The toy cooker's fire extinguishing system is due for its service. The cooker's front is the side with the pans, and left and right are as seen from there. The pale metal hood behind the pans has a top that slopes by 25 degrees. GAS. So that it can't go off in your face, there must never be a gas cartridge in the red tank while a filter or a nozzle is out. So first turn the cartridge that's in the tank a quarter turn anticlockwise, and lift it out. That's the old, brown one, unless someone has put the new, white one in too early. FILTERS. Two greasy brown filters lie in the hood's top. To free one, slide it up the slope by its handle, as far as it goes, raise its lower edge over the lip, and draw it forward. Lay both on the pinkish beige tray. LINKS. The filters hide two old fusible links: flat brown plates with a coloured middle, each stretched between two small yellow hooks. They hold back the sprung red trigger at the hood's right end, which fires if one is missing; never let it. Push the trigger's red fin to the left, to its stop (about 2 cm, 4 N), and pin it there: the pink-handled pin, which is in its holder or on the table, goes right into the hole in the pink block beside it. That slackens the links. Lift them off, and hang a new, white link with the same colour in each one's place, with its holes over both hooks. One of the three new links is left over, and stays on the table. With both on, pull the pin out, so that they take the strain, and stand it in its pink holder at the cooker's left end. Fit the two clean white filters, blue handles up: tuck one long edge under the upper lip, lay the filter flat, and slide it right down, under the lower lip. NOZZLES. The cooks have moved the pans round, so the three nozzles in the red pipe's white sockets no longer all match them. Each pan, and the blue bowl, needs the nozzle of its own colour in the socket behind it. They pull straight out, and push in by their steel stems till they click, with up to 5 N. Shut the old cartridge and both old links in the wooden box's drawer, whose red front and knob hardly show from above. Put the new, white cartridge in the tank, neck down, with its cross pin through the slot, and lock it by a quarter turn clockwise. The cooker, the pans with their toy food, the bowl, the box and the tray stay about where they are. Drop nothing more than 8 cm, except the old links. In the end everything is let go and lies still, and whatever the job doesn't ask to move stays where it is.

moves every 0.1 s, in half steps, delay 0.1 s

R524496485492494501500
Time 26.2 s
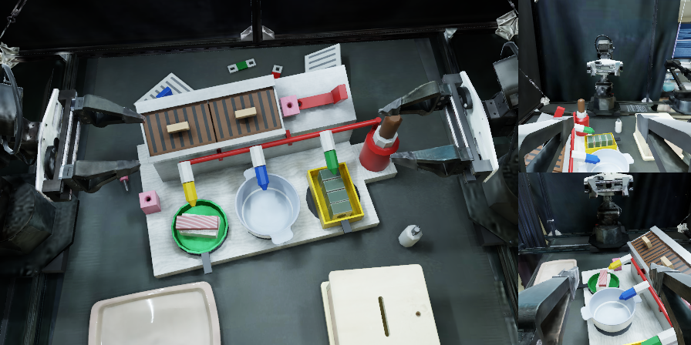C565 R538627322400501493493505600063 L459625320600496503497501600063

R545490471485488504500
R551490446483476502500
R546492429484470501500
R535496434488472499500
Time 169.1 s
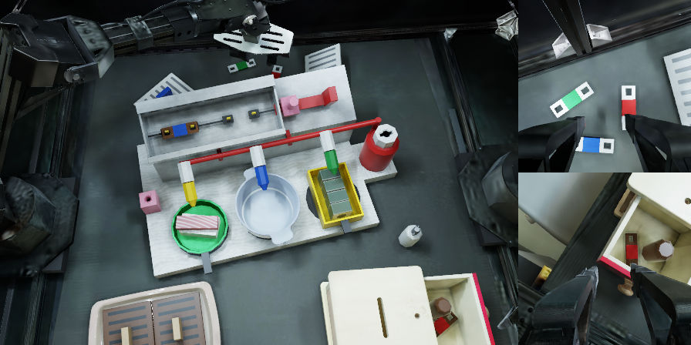C565 R584668262449582473442491581028 L495689405512593534404503526040

R486496502 L494510501
R489496502 L496510499
R489496502 L498510499
R490498503 L497508500
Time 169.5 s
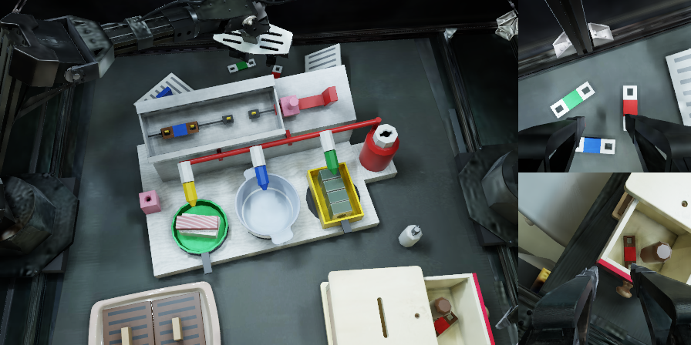C565 R584668262449582474443490581028 L495689405512593534404502526040

R489496502 L497506500
R489498502 L498504499
R489498502 L497504500
R490498503 L497504500
R489498502 L498504499
R490496503 L497504500
R490496503 L497504500
R490498503
R490496500 L498504499
R490496500
R489498502
R490498503 L521510499
R492498501 L544516498
R489498502 L555526497
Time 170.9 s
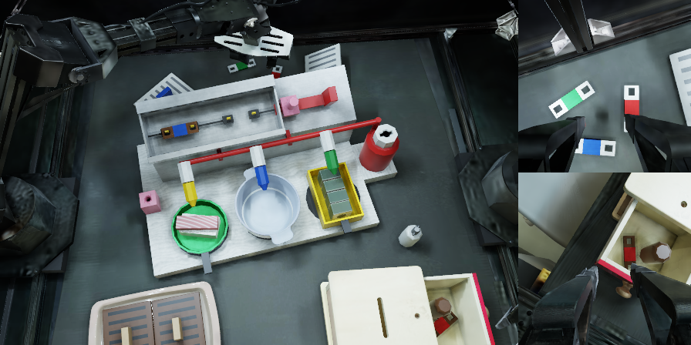C565 R584668262449582474443490581028 L497693406510594533403501525040

R489498502 L557528491
R490498503 L543528490
R490498503 L529524492
R490498503 L518522496
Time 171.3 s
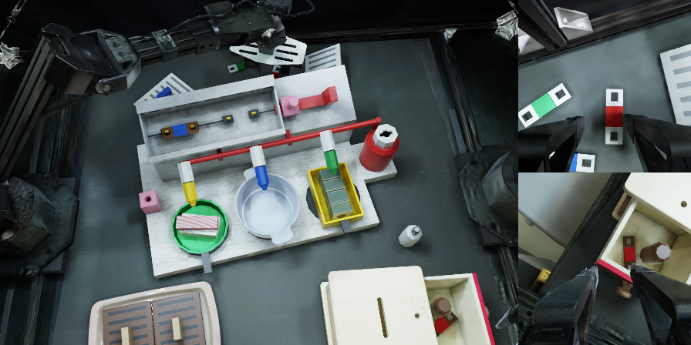C565 R584668262449582474443490582028 L502699404509594532403501525040

R492498501 L513522500
R490496503 L514520498
R490498503 L511522496
R489498502 L508522493
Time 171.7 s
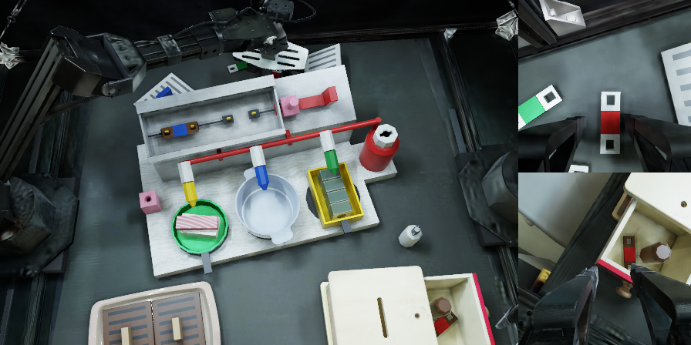C565 R584668262449582474443490582028 L503702405511593534403503525040

R490498503 L503526492
R489496502 L502524491498502503460
R490498503 L501526488498500503460
R490498503 L501526486495500504475
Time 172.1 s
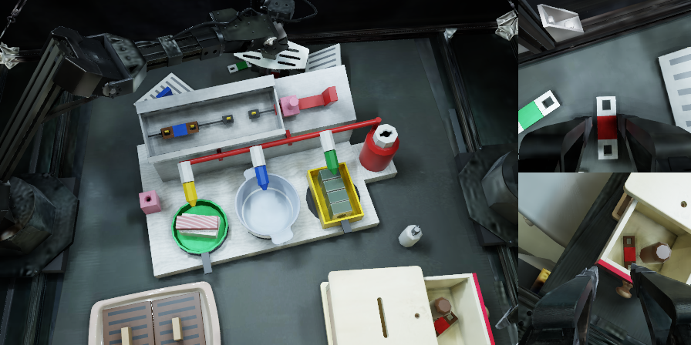C565 R584668262449582474443490582028 L504702406512593535403503525020

R490498503 L505522486496502502481
R490498503 L502524484496502502481
R490498503 L501524488496502502481
R490498503 L501504486
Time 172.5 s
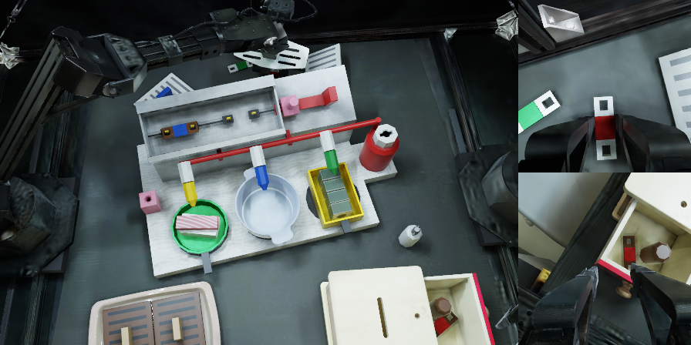C565 R584668262449582474443490582028 L504702406512593535403503525020

R490498503 L498486486
R492498501 L495470486
R490498503 L499448492
R490496503 L501418496503512502490
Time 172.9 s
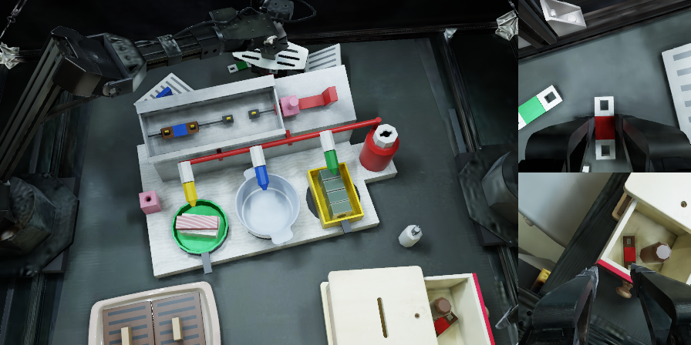C565 R584668262449582474443490582028 L502702404509594532403501525020

R490498503 L506388499509520502490
R492496501 L508354496514530501490
R490498503 L504340491517536500490
R489498502 L504336475516538502490
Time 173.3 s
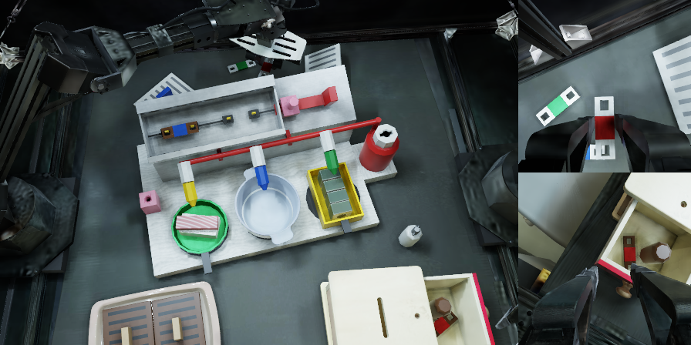C565 R584668262449582474443490582028 L500685404509594534408494539020

R490498503 L499342464518538503490
R490498503 L493352447516538505490
R490498503 L490358434516540505490
R490498503 L486372416515540506490
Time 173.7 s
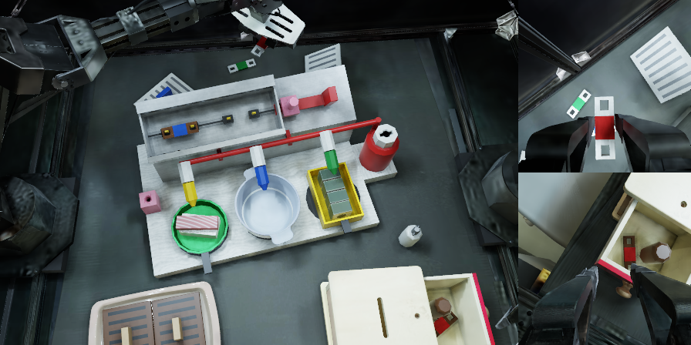C565 R584668262449582474443490582028 L498660396514591540422485561020

R490498503 L484386405515540506490
R490498503 L484412405512534507490
R493498502 L485434411511530506490
R496500502 L484450418511528506490
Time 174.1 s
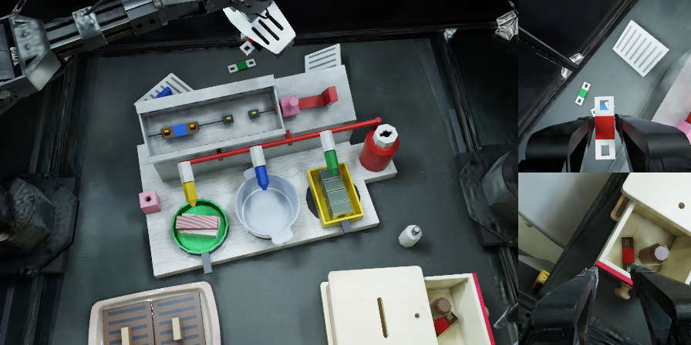C565 R583667262448581474443490582028 L496648382517589542435478573020

R496498499 L488462446508518503490
L488476443508518503490
R496500502 L485482434509522504490
R496498502 L486480419510526503490
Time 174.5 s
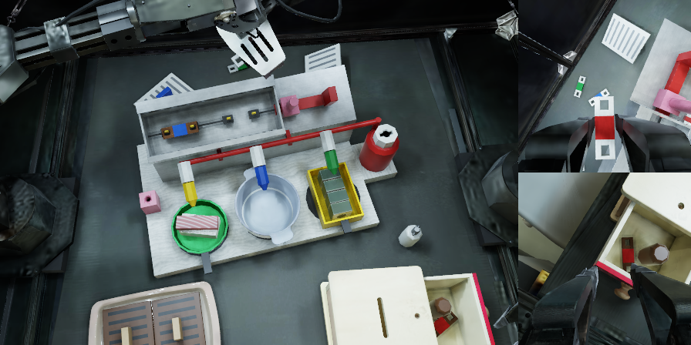C565 R583667262448581474443490582028 L493644372519588544444473578020

R496498499 L494484435506520502490
R496498499 L493500440506520502490
L486516439509522504490
L486522429509526504490
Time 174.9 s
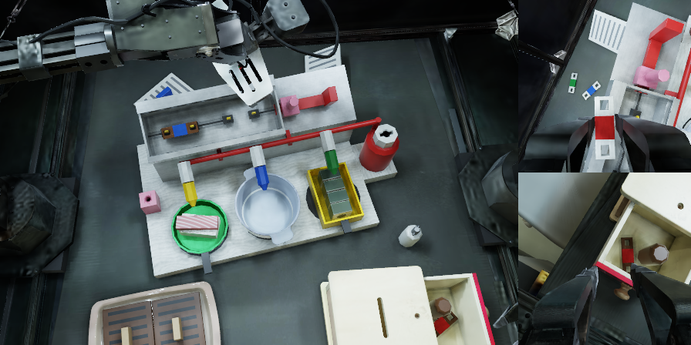C565 R583667262448581474444490582028 L491645361522587545455468583020

L494514442508520503490
L494524468506518502490
L494536488506516502490
L495540494506516502490
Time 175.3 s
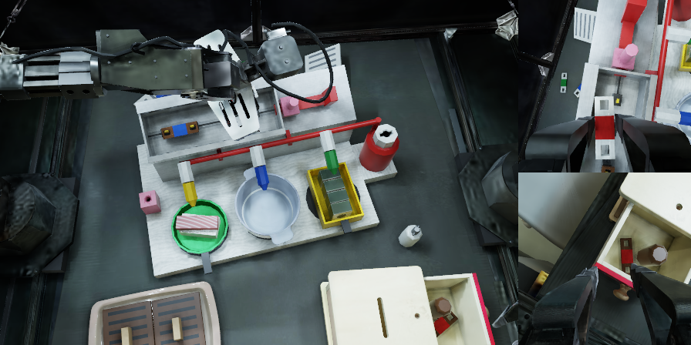C565 R583667262448581474444490582028 L489651354525586545465465587020

L495534494506514502490
L497524490506512502490
L500514493504510501490
L504510495503510500490
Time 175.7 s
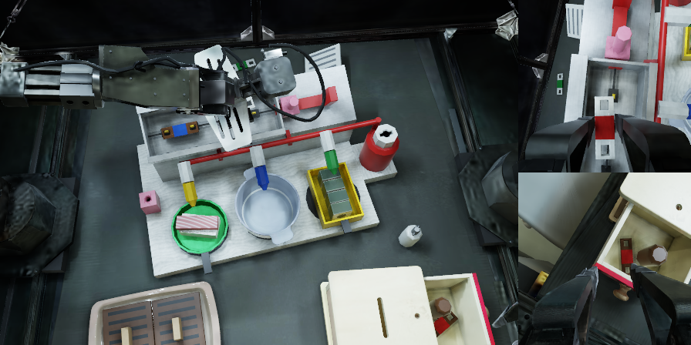C565 R583667262448581474444490582028 L488657354526585545471462588020

L502508501503508500490
L501508506503508500490
L501508506504508501490
L500510510504506501490
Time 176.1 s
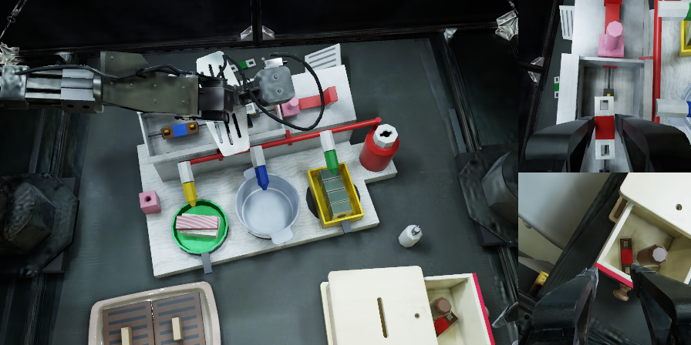C565 R583667262448581474444490582028 L488659354527585545475461589020

L501506508
L501504506
hold
hold
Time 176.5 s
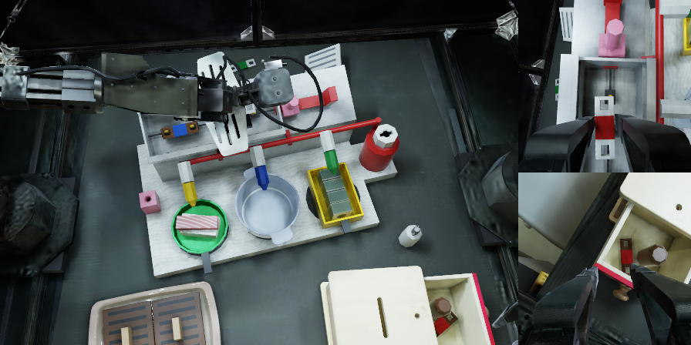C565 R583667262448581474444490582028 L489660355528584546476460589020

hold
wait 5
L503504502499500502490
L505510504498500506490
L512512504
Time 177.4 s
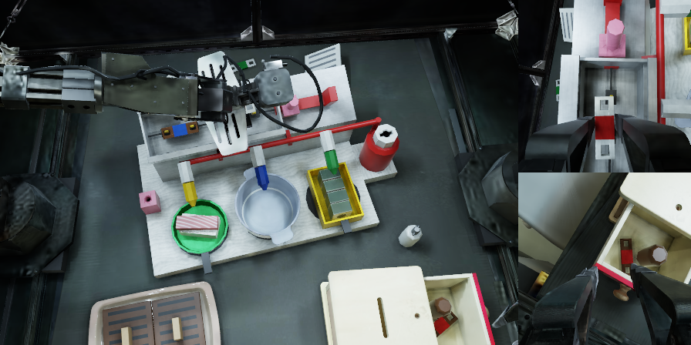C565 R583667262448581474444490582028 L488660355527585546478459589020

L513508502
L512502501
L507498500
L508498499
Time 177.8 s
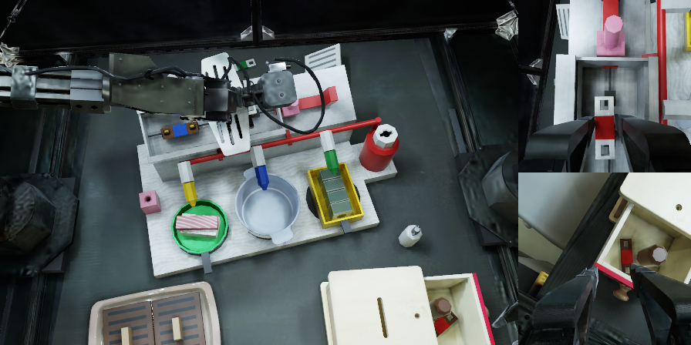C565 R583667262448581474444490582028 L489661356526585545478459589020

L507498500
L508498499
L508498499
L508498499
L507500500
L508498499
L506498499
L506498499
L504500498
L503498500
L504500498
L504500498
L504500498
L504500498
hold
L504498498
hold
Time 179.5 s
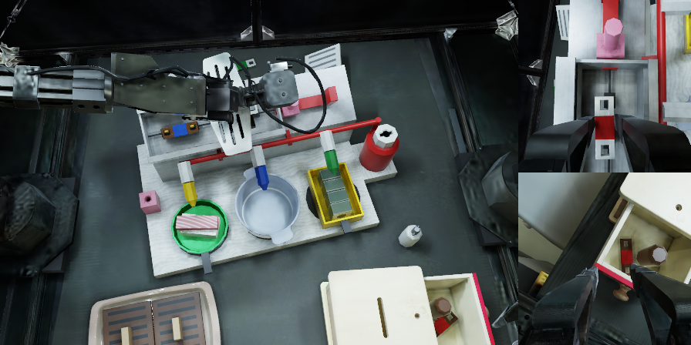C565 R583667262448581474444490582028 L490661356526585545478460589020

hold
hold
hold
L503500500
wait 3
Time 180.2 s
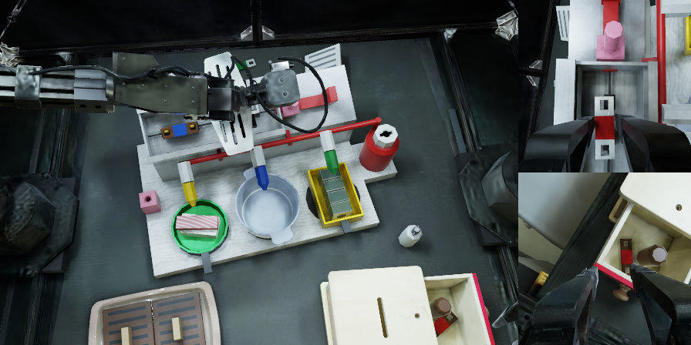C565 R583667262448581474444490582028 L490661356526585545478460589020

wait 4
L500508500500500503490
L503516500499500504490
L500524500500500507490
L500522500500500507490
L500516500
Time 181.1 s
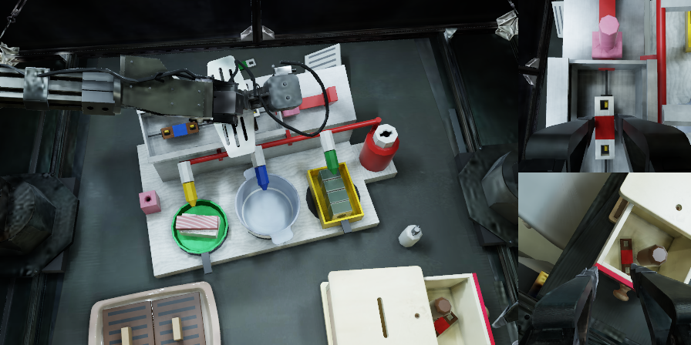C565 R583667262448581474444490582028 L490665356523586545479459589020

L499512502
L498512506
L498512509
L497516508501500498490
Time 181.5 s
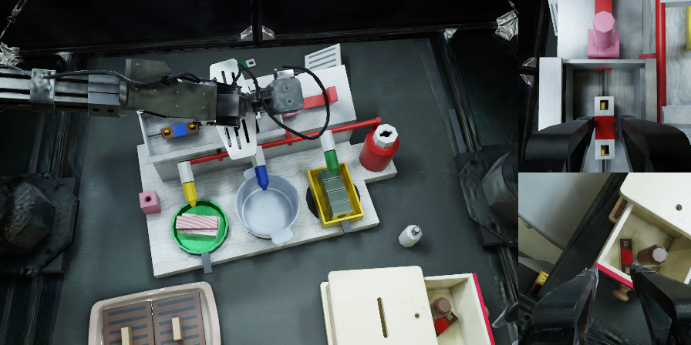C565 R583667262448581474444490582028 L491666356523586545479459589020

L494516508
L495514506
L495510506
L496510505
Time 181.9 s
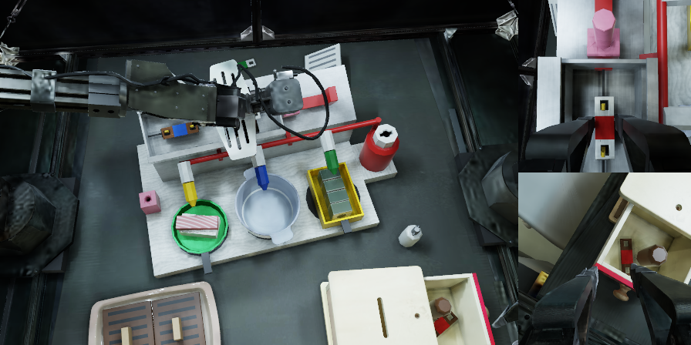C565 R583667262448581474444490582028 L491666356523586545479459589020

L495510506
L495510506
L496510505
L496508505
L495510506
L495510506
L496510505
L495510506
L495510506
L495510506
L495510506
L495510506499500502514
L495510506499500502511
L494510505499500502508
L493510502
L492508504
